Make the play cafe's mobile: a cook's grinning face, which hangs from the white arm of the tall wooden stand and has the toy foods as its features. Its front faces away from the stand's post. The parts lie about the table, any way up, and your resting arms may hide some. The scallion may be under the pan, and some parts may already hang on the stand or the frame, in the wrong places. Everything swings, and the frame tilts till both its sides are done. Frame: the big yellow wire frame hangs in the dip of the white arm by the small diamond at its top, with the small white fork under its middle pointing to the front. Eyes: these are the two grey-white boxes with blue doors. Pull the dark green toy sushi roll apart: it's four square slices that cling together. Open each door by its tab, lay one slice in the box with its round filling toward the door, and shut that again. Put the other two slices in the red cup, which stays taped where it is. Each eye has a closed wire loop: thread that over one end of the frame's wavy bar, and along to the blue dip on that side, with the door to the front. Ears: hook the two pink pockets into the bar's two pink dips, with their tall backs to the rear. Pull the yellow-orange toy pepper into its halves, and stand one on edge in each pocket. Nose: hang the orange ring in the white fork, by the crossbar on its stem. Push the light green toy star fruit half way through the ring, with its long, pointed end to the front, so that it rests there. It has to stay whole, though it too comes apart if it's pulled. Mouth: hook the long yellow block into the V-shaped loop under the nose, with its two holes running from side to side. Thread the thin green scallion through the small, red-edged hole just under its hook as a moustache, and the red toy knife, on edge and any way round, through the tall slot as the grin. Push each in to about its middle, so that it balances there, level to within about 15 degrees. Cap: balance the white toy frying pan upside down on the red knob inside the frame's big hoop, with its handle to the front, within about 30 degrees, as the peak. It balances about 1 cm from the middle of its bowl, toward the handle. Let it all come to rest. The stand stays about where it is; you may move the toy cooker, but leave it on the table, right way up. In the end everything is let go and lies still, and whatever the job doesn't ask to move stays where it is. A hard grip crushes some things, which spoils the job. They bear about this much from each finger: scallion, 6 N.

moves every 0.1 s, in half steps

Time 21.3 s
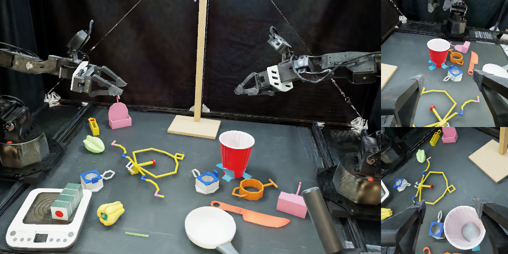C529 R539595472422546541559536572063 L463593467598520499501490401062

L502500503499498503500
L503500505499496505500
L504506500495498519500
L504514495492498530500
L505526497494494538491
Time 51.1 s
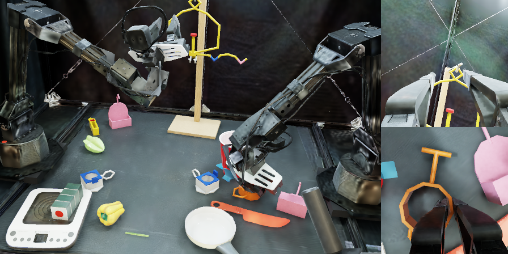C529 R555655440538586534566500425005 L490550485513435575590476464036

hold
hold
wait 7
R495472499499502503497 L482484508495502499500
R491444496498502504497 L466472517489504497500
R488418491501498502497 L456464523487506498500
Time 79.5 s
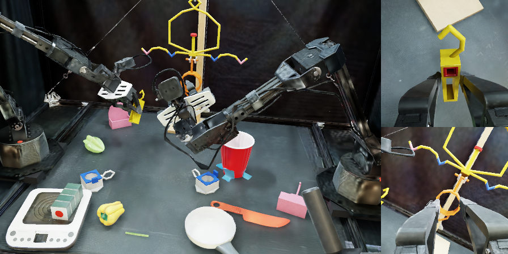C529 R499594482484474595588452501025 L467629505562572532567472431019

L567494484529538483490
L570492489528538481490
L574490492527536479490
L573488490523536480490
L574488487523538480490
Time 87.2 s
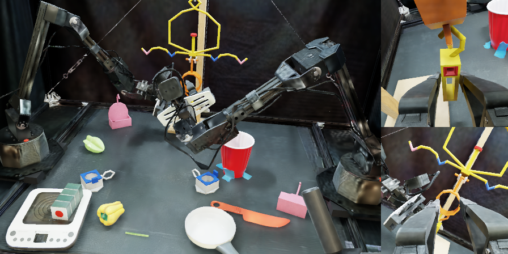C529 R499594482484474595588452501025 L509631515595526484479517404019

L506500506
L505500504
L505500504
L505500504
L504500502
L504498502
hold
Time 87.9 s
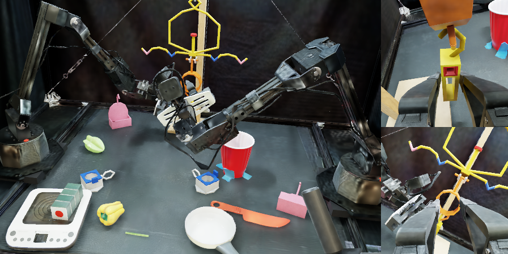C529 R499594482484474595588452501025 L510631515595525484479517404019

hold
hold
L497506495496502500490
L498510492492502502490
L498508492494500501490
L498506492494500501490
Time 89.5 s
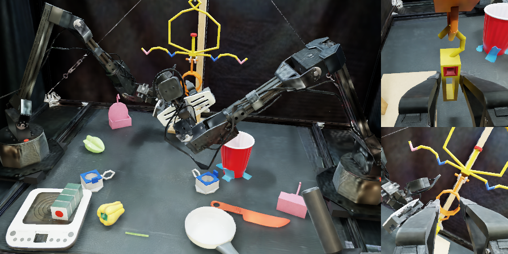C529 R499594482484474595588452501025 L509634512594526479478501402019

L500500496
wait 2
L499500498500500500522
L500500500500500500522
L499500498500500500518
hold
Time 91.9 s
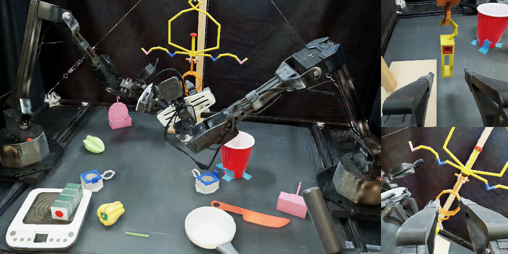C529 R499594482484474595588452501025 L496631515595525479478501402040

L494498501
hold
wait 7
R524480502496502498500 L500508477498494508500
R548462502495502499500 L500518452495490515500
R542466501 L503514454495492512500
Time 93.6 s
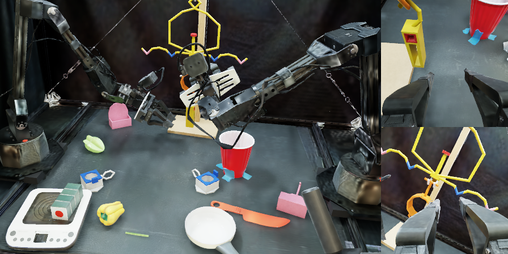C529 R515581483486480597588452502025 L494636502591540489491495401040

R551466496493500495500 L507518457496488521500
R562456496491500496500 L512520445495486524500
R542472497494498497500 L509516456497492518500
R542474497494498497500 L518506459496488516500
R549470497494500494500 L528498461497484518500
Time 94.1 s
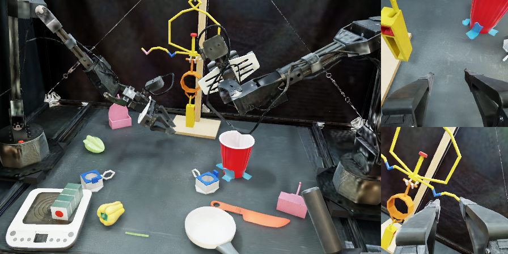C529 R526572483487485598587451504025 L496638494585553498502492400040

R562460499493500495500 L540492449498484520500
R540476498495498496500 L535488461500490512500
R540478498495498496500 L533486462497488511500
R546472496493498492500 L535486461495484515500
R558462496492498493500 L541484446495482519500
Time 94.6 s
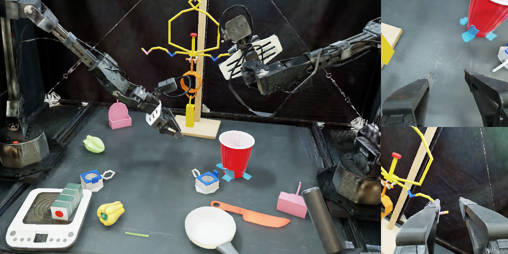C529 R539563484488490599587450506025 L501637486577563506515491402040

R537478497495498496500 L532486456498490513500
R537480497495498496500 L527490452495492515500
R545476497493498492500 L527494447492488518500
R557464499492500493500 L531498434490488522500
R536480498495500496500 L523504448494494517500
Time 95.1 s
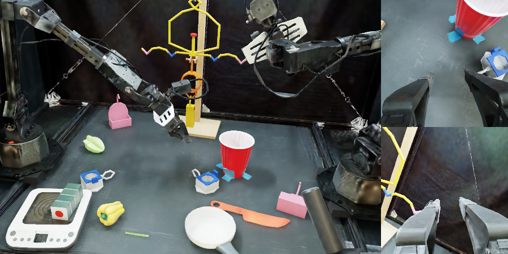C529 R551555484488496599587451508025 L506635475567574509525489404040

R533480497495498496500 L521506444491494521500
R537474497494498494500 L524502433489492525500
R535474496494498494500 L523502431490494522500
R526482497496498493500 L525502419488496528500
R521484497496496493500 L527502419487492533500
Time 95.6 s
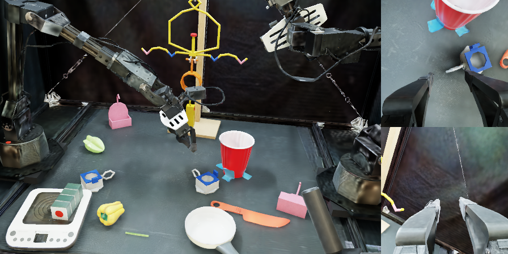C529 R561549485489500599586450510025 L509635463552585506534486407040

R509492495499498494500 L520502440491494524500
R497498495 L528500440492492526496
R484504493 L538494441490488531500
R483504494 L548490447490484538500
R483504494 L554482453492484537500
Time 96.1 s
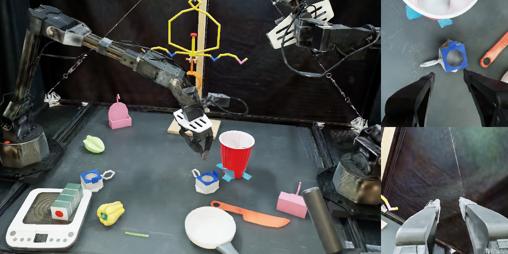C529 R564548485489501599586450510025 L516634452530595503546489412036

R483504494 L538488469495490524500
R483504494 L534486487496490521500
R488502495 L535482496497488523500
R494500497 L533482502495486524500
R497498499 L528490512495486524500
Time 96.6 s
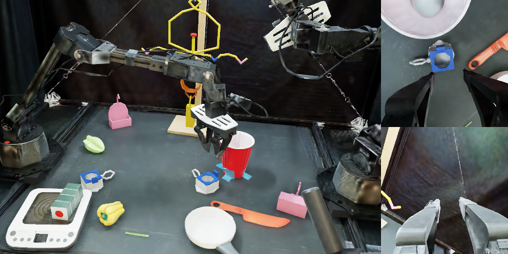C529 R562549484488501599585448511025 L522631449511599501555495416036

L525496515497486523500
L517498513498490517500
L509502508501494509500
L506506506
L506508506501496502500
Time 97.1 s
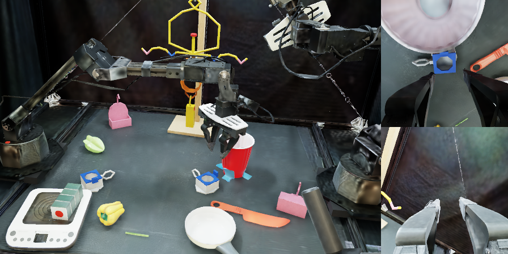C529 R562548484488501599585448511025 L525632452501600500559500419036

L506510506
L506508506
L505502504
L504500502
L504498502
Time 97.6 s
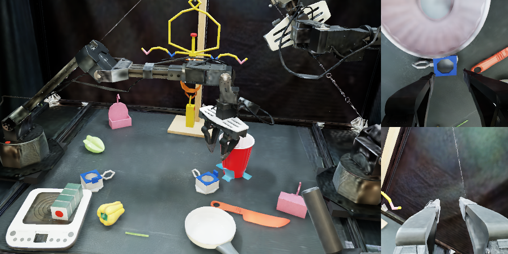C529 R562548484488501599585448511025 L525634452500600500560500420036

L504498502
hold
hold
L504496502
hold
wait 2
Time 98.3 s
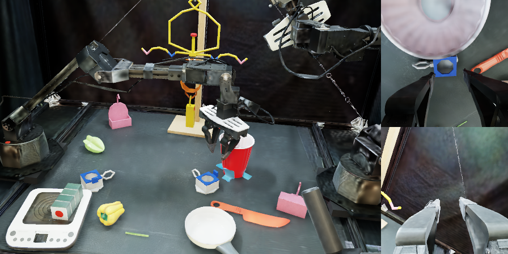C529 R562548484488501599585448511025 L525634452500600500560500420036

hold
hold
L497526502499500503500
L494546501
L494544501
L494544501
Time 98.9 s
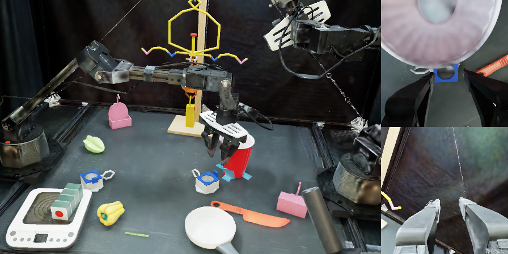C529 R562548484488501599585448511025 L525639453500600500560500420036

L494540501
L494538501
L494534501
L496530500
L495526503
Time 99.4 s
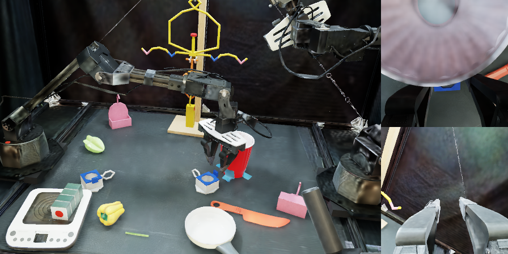C529 R562548484488501599585448511025 L525644453500600500560500420036

L494526501
L496520500
L497520499
L500520500
L500516500
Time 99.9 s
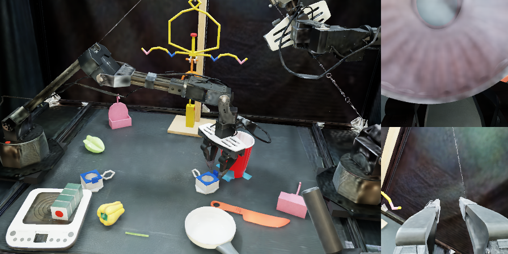C529 R562548484488501599585448511025 L525648453499600500560501420036

L500510500
hold
hold
hold
L500500500499500498463
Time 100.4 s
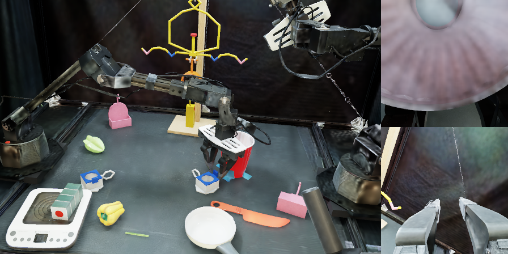C529 R562548484488501599585448511025 L525649453499600500560501420029

L500500500499500498463
L498500501500500500478
L498498501500500500485
L496500500501500502485
L496500500501500502485
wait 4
L496488493507500492490
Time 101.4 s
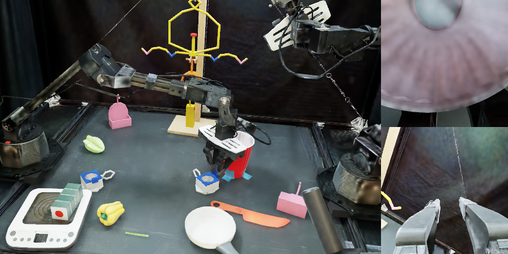C529 R562548484488501599585448511025 L525649453500600500561501421015

L491478489513500483490
L489474485519500473490
L489472481521500469490
L486470480524498465490
L486470483524498465490
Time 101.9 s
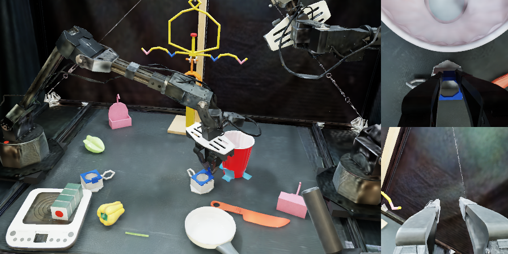C529 R562548484488501599585448511025 L521646452517597516564502423015

L484472481524498465490
L483472482525500467490
L482476481525500467490
L480476482526500469490
L481476479526500469490
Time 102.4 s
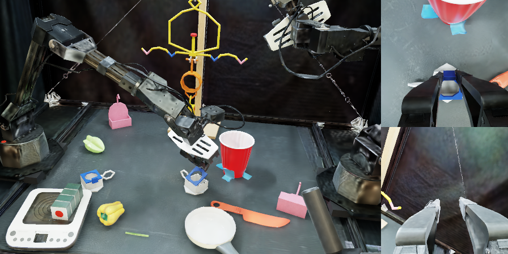C529 R562548484488501599585448511025 L516642450537586535569500427015

L479478480529500470490
L479480480529500470490
L478482478530500471490
L475488480531500473490
L473492481532500475490
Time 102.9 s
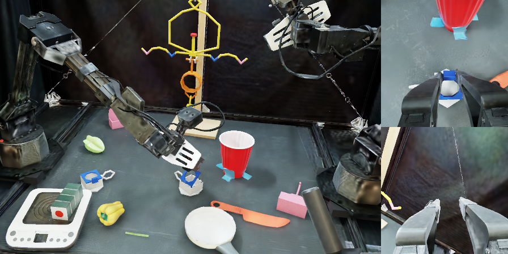C529 R562548484488501599585448511025 L510639448552567553572499430015

L473492481532500475490
L474494478532498475490
L475498480533496476490
L475502480534496478490
L478502478533496476490
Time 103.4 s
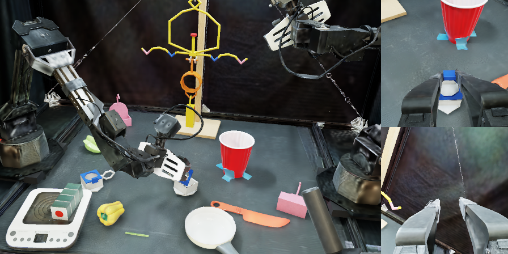C529 R562548484488501599585448511025 L505636444561542567575498433015

L481502476533496474490
L484502477534496475490
L487506478534496475490
L491504477531496477490
L492506479529496478490
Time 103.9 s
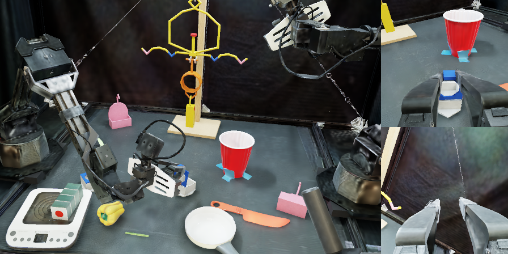C529 R562548484488501599585448511025 L501635441563514576577499437015

L494504482522496482490
L494506485521496485490
L496506489521496485490
L493510492521496488490
L492512493517496490490
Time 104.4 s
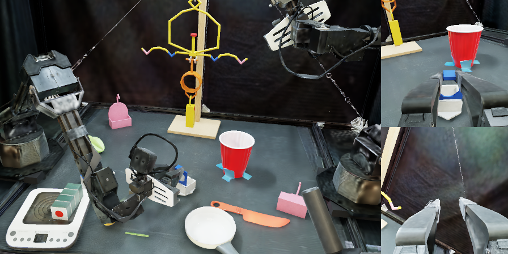C529 R562548484488501599585448511025 L500636441560496580580500440015

L493512492510498494490
L495508491505500497490
L497508490
L499508491
L499508491
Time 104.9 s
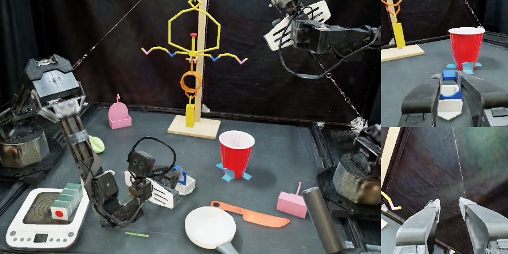C529 R562548484488501599585448511025 L500636441559493580580500441015

L499508491
L500506493
L500504496
hold
hold
L499504498
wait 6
L500500500501500502518
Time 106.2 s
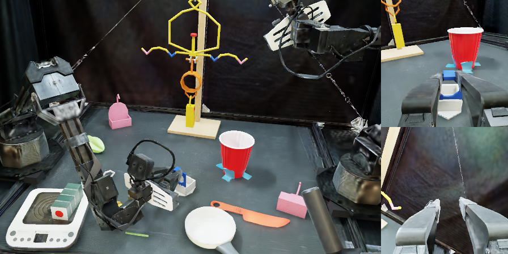C529 R562548484488501599585448511025 L500636440560491580580500440016

L500500500501500502518
L500500500500500500515
hold
L501498506
L500496504
L500498504
L491498492
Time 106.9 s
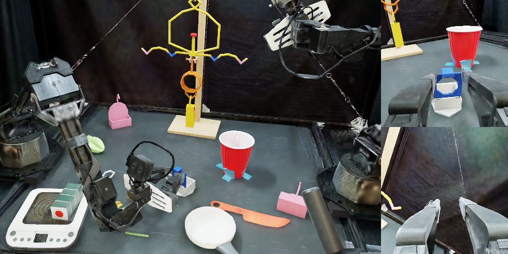C529 R562548484488501599585448511025 L499637439560492580580500440032

L486502483
L482502478
L483502475
L483502480
L487502482
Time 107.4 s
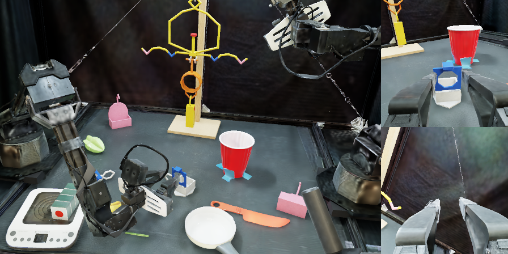C529 R562548484488501599585448511025 L496637436560492580580500440032

L489500481
L490502483
L490502483
L494500490
L494500494
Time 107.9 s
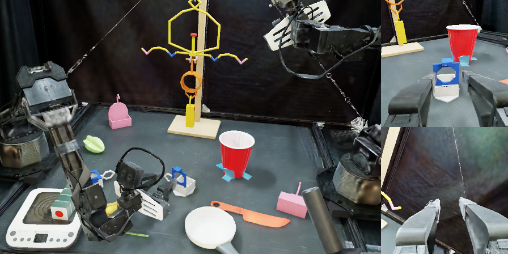C529 R562548484488501599585448511025 L495637433560492580580500440032

L498500497
hold
hold
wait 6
L479482496494492501500
L459464494489484504500
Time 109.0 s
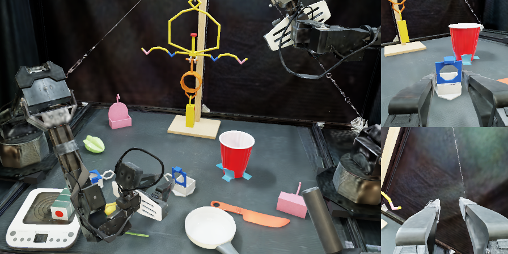C529 R562548484488501599585448511025 L492637433557493582582501443032

L443452489477476504500
L436448486470472504500
L441458490464468502500
L449466492462468501500
L456476500463466500500
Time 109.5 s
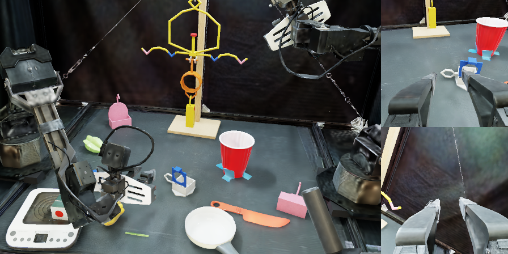C529 R562548484488501599585448511025 L480631430538514591592494462032

L461482504465464499500
L463488503464462498500
L464490505464462498500
L463494508467460498500
L463496508468460497500
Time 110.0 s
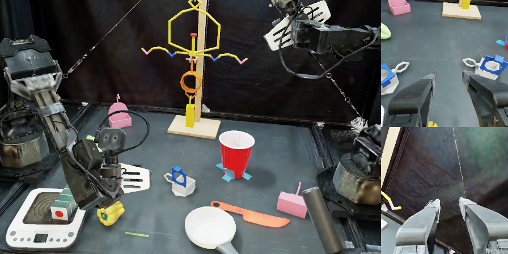C529 R562548484488501599585448511025 L471630430513535593599490490032

L460500507470460496500
L461502509470460496500
L459506510471458498500
L460506511472458500500
L461506509472458500500
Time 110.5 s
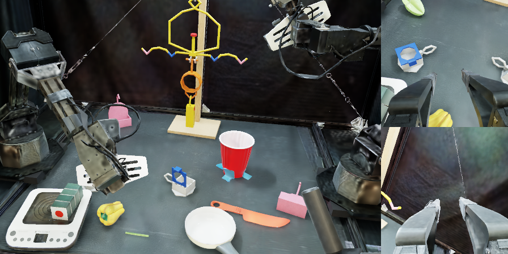C529 R562548484488501599585448511025 L461633431487553584598492520032

L462504506472458500500
L461504504472458500500
L463504503474458499500
L466506506477464500500
L472508507481470499500
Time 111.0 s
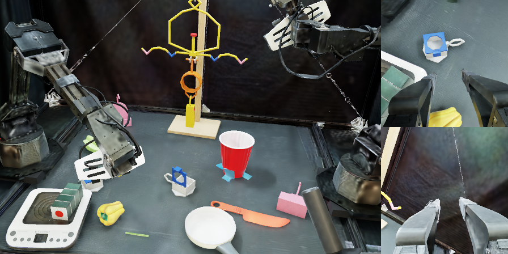C529 R562548484488501599585448511025 L454635431466566566588499547032

L481506507487478498500
L485506506492484498500
L488508507495490499500
L489510509496492498500
L490510510496492498500
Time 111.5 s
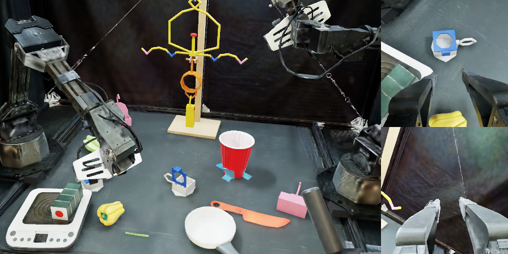C529 R562548484488501599585448511025 L451637431461570560584501554032

L491510508496492498500
L493506508497494499500
L497500506
L500498507
L500498507
L500496507
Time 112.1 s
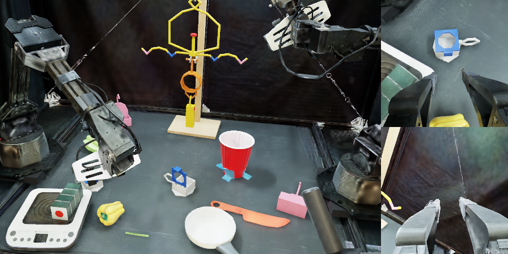C529 R562548484488501599585448511025 L450639431460570559584502555032

L500496507
L500498504
hold
hold
hold
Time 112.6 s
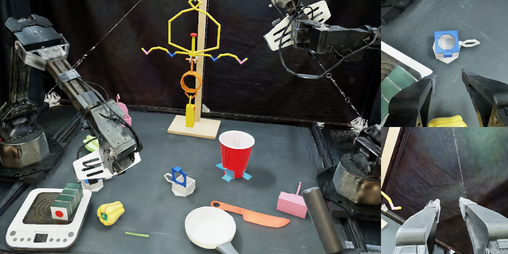C529 R562548484488501599585448511025 L450639432459571558583502556032

L493514516
L487528529501500497500
L491524524
L491524521
L490524519
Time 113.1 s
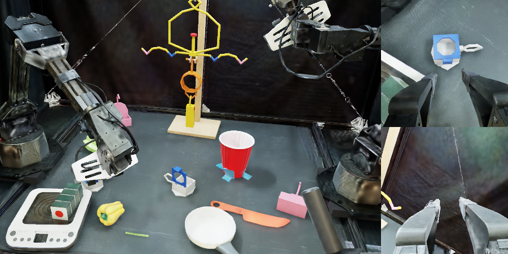C529 R562548484488501599585448511025 L447643436460571558583501556032

L490520519
L491518517
L492516514
L492516514
L493514511
